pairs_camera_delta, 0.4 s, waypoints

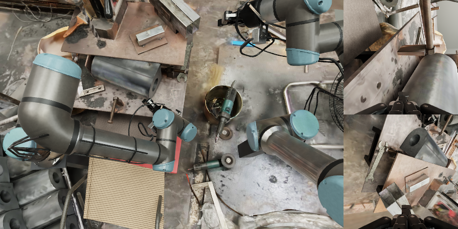R 173 -321 756, -56 -15 81, -83 11 -55, 0. L -129 -61 1049, -64 -44 63, -34 -57 -75, 0. Camera 1035, -1 -31 -95

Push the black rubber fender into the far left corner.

R: grip=-1 | L: position x=+4 y=-10 z=+2 rotation rx=+0.4 ry=-0.2 rz=-0.4
